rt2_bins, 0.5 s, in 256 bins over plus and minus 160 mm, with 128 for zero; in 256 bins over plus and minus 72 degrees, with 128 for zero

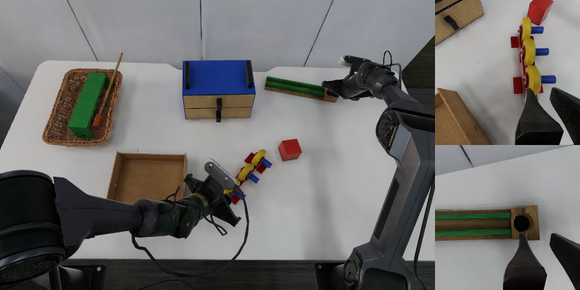R 568 -447 50, 45 -11 -89, -24 -97 -1, 38. L 209 -32 85, 48 -47 -74, -69 -73 2, 29. Camera 0 10 733, 47 -4 -88, -2 -100 3

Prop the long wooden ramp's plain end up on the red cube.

0 132 127 120 128 128 128 160 128 128 128 128 128 128 181
